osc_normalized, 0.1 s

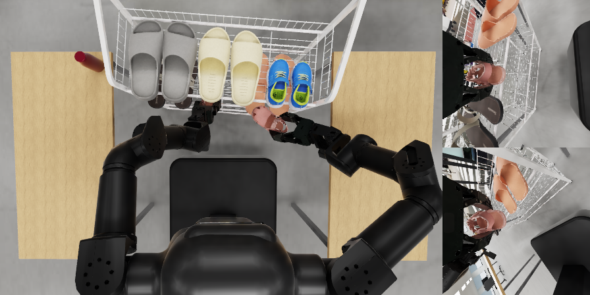R 317 -186 -90, 21 71 -68, -79 53 31, 55. L 412 68 -213, 43 -13 -89, 1 99 -14, 55. Camera 301 7 1109, -6 1 -100, 1 -100 -1

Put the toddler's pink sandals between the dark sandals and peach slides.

[0.000, 0.000, 0.000, 0.000, 0.000, 0.000, 0.15, 0.014, -0.023, -0.018, -0.004, -0.002, -0.015, 0.16]
